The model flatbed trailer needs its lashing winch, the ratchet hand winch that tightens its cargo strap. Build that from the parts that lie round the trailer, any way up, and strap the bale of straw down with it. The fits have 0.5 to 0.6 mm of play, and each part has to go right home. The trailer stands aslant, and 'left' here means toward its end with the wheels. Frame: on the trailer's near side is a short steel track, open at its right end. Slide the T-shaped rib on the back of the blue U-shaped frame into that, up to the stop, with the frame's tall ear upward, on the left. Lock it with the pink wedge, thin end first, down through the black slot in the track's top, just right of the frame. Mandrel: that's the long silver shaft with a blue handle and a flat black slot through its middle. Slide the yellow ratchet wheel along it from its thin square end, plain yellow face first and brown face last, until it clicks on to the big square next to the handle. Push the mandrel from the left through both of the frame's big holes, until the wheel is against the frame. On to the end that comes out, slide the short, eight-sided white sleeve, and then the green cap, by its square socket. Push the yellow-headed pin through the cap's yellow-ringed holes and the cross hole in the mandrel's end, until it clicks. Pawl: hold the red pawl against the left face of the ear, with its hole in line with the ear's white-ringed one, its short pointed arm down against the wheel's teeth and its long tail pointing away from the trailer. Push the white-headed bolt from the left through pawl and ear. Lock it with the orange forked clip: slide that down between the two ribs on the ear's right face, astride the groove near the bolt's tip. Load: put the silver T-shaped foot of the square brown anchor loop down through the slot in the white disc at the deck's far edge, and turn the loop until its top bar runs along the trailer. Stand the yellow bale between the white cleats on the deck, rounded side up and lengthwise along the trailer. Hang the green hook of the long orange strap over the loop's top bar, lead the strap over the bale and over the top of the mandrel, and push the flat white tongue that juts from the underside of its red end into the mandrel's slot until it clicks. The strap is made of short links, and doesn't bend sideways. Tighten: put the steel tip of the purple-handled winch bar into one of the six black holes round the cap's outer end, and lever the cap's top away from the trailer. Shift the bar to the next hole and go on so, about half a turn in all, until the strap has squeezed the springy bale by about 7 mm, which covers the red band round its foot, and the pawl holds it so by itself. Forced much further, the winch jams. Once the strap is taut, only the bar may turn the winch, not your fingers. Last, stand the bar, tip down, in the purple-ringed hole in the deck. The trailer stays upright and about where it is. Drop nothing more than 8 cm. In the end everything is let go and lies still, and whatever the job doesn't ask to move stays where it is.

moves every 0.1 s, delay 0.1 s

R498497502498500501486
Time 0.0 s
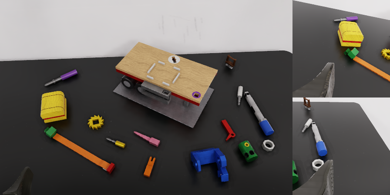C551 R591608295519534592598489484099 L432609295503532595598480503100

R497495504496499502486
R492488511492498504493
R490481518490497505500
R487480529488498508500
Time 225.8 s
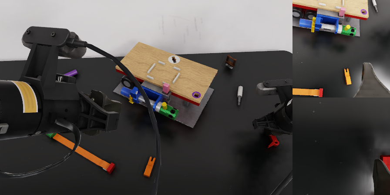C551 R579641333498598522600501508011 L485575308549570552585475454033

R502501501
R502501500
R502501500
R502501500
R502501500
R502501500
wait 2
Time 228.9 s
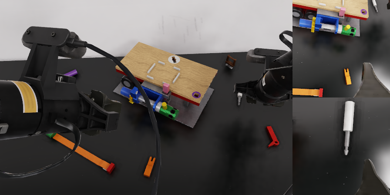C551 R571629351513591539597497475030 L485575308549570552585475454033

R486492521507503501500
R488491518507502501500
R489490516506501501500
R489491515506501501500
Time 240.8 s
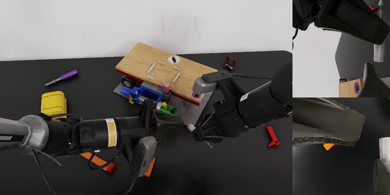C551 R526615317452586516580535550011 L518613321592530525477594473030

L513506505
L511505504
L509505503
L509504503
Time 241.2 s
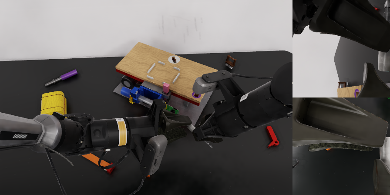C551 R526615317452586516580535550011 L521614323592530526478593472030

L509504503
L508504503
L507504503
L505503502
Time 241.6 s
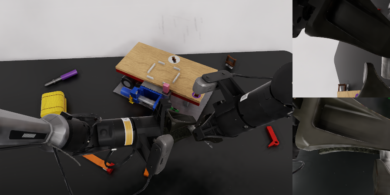C551 R526615317452586516580535550011 L524615323592530526478593472030

L503502502
L502502501
L501501501
hold
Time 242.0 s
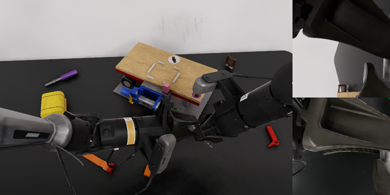C551 R526615317452586516580535550011 L524615324592530526478593472030

hold
hold
L500500500500500500471
L500500500500501500471
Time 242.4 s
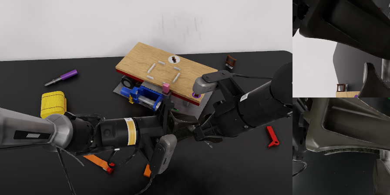C551 R526615317452586516580535550011 L525616324591531526477593471016

L500499500500501500485
L500499500500500500490
L500500500500500500490
L500500500500500500490
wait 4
R500500500500500500514
R500500500501500500513
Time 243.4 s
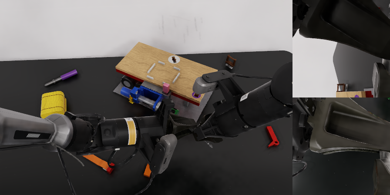C551 R526615317452586516580535550013 L525616324591531526477593472011

R500500500500500500510
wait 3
R502497499
R504494499
R509487498
R514479498500501499500
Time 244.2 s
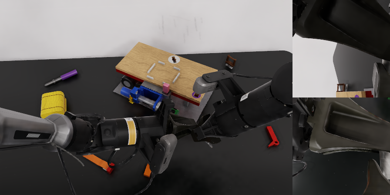C551 R527615317452586516580535549023 L525616324591531526477593472011

R524476501498503496500
R532477505495505493500
R540484510493508490500
R544490512491509488500
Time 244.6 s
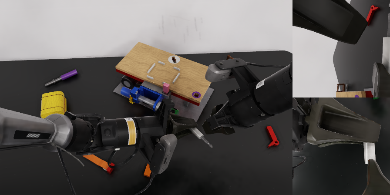C551 R535607318457589514583533546023 L525616324591531526477593472012

R539495511492509489500
R540503512491509488500
R542507513490509487500
R540509513491509488500
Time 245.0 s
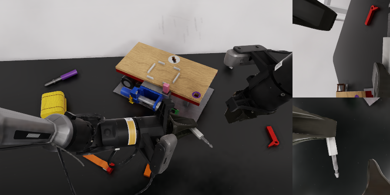C551 R546606323468594510590526535023 L525616324591531526477593472012

R541513513491509488508
R541517512490510488508
R541518513491510488500
R540521513491510488500
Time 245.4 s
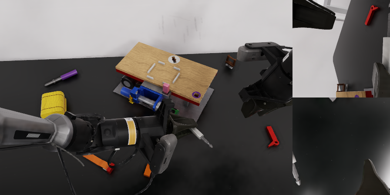C551 R558611327481598503595518524030 L525616324591531526477593472012

R540524513491509488500
R538525512491509488500
R528518507494506491500
R524516505495506493500
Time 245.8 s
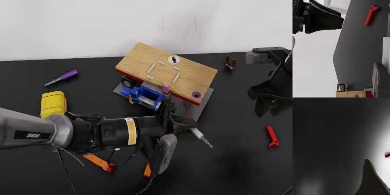C551 R569618331491600495598509515030 L525616324591531526477593472012

R522514505496505494500
R521515506496505494500
R519513505497504494500
R517511505497504495500
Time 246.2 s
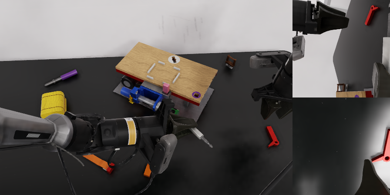C551 R574623333496600491599505511030 L525616324591531526477593472012

R515508504498504496500
R513507504499503496500
R512507503499503496500
R511507503499503496500
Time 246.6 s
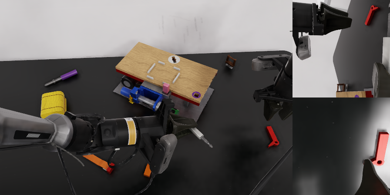C551 R576626334499599489600503509030 L525616324591531526477593472012

R511507504499503497500
R511505503499502497500
R509503503500502498500
R507501502
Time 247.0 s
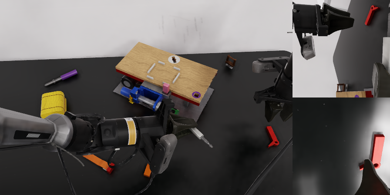C551 R578627334500599487600501508030 L525616324591531526477593472012

R506501502
R505500502
R505501501
R504500501
R503500501
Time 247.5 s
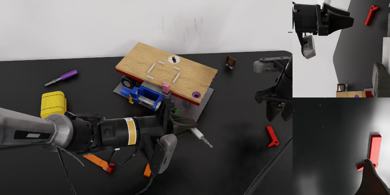C551 R579627334501599487600500507030 L525616324591531526477593472012

hold
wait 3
R500505499499500499500
R500510498497500499500
R499518497495499499500
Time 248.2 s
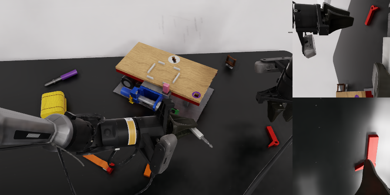C551 R580629334502599486600499506030 L525616324591531526477593472012

R498522497494499500500
R498519497495499500500
R497516498496499500500
R497513498497499500500
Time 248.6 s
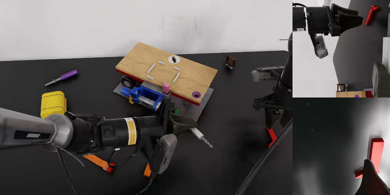C551 R580635332502598479600499506030 L525616324591531526477593472012

R497512499497499500500
R497510499
R497509499498499500500
R497508499498499501500
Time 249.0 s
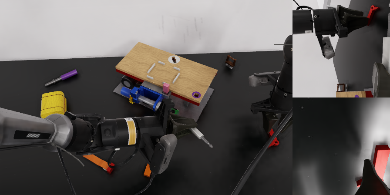C551 R580639332502597477600499506030 L525616324591531526477593472012

R497509498497499501500
R498508498
R497504499
R497502499
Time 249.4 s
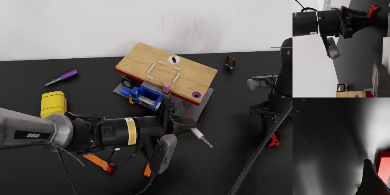C551 R580641332502597475600500506030 L525616324591531526477593472012

R497501499
R497501500
R497501499
R497501499
R497501500
R498501499
R498501499499499500469
R498500499499500500469
R499500499499500500483
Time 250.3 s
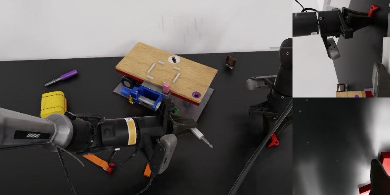C551 R579641332502597475600500507011 L525616324591531526477593472012

R501500499500500500489
R501500499500500500489
R501500499500500500489
R501500499
R501500499
R501500499
R501500500
R501497499 L495497502
R501493499 L490494505
R500485499504499500490 L479488510500498501490
R498477498507498500490 L469480514500497501490
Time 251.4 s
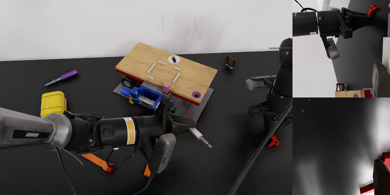C551 R579641332502597475600500507011 L523615325591531526477593471012

R498478499507498500490 L474483511
R496479501509496500490 L472485511500497502490
R494479501511494499490 L468486512500496503490
R492477500513493499490 L466484513500496503490
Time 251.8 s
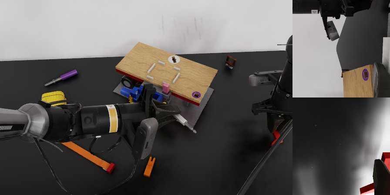C551 R579634330502598482600500510011 L514609330590532530477593470012

R491477501514491499490 L463484516500496503490
R490478502515490500490 L462484516500496503490
R491480502515490500490 L463483517500496503490
R491481502515490499490 L463482519501495503490
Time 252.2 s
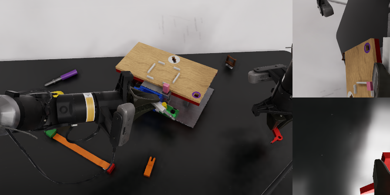C551 R575628330502600497598498519011 L501604335587535535476592468012

R490481503516490499490 L463482519501495503490
R490481503515490499490 L464483519501495502490
R489481504516490500490 L464486520500495502490
R488481504516489500490 L464489522500495503490
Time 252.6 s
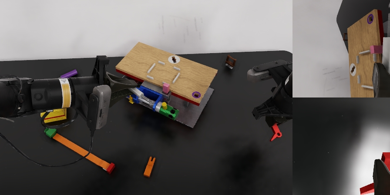C551 R572624330502599512596495528011 L489600342583538540476591466012

R488482505515489499490 L465491522500494503490
R487482506516489499490 L466498524500493504490
R486481506517489499490 L467504526500492504490
R487482505515490500490 L472508524500493504490
